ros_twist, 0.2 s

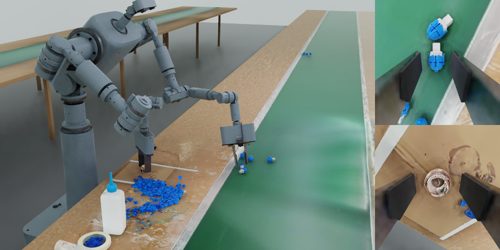R 220 -103 26, 0 0 -100, 72 -69 0, 64. L 624 90 27, 23 -28 -93, -91 -40 -10, 40. Camera 987 -1685 865, -31 89 -34, 94 33 0

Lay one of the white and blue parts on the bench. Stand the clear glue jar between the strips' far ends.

right_twist: {linear: {x: 0.000, y: -0.001, z: -0.011}, angular: {x: 0.00, y: 0.00, z: 0.00}}
right_gripper: {position: 0.062}
left_twist: {linear: {x: 0.003, y: -0.005, z: -0.008}, angular: {x: 0.05, y: -0.01, z: -0.04}}
left_gripper: {position: 0.040}
